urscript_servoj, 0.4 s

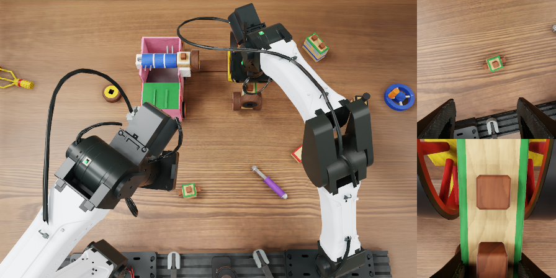R joints 23 127 108 -56 6 22, 465 -83 96, 27 -1 -96, -2 -100 0, 31. L joints -38 69 76 -80 -2 -28, 186 118 247, 25 -15 -96, -16 -98 11, 50. Camera 20 23 905, 32 0 -95, -2 -100 -1
servoj([0.3965, 2.2245, 1.8902, -0.9762, 0.1003, 0.3889]) # right
rq_move(168) # right
servoj([-0.6572, 1.1968, 1.3212, -1.4041, -0.0335, -0.4945]) # left
rq_move(117) # left

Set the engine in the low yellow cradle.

servoj([0.3936, 2.2351, 1.8797, -0.9707, 0.0997, 0.3926]) # right
rq_move(255) # right
rq_move(116) # left
